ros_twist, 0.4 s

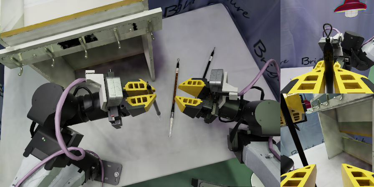R 238 -22 243, 12 99 9, 98 -10 -18, 31. L 192 43 333, 38 -92 3, -92 -38 1, 9. Camera 60 -6 719, 31 17 -93, 20 -97 -11

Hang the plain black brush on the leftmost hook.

right_twist: {linear: {x: 0.075, y: 0.018, z: -0.067}, angular: {x: -0.20, y: 0.34, z: -0.25}}
right_gripper: {position: 0.032}
left_twist: {linear: {x: 0.004, y: 0.072, z: 0.008}, angular: {x: 0.02, y: 0.02, z: 0.45}}
left_gripper: {position: 0.000}
